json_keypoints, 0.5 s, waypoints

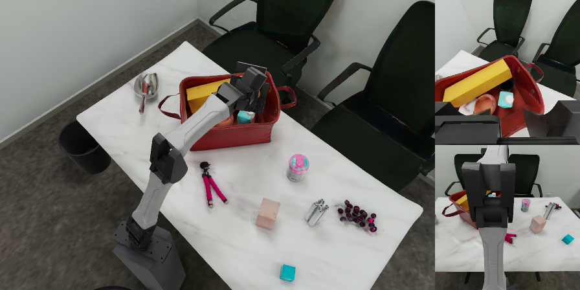R 522 -148 225, 74 11 -66, 14 -99 0, 74. Camera -206 -383 1181, 48 23 -85, 43 -90 0
{"arm": {"points": [433.0, -160.6, 303.8, 515.6, -101.0, 224.9, 528.8, -194.1, 224.4]}}

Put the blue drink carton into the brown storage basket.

{"arm": {"points": [428.0, -159.5, 316.1, 512.1, -98.3, 239.9, 526.2, -191.2, 238.9]}}
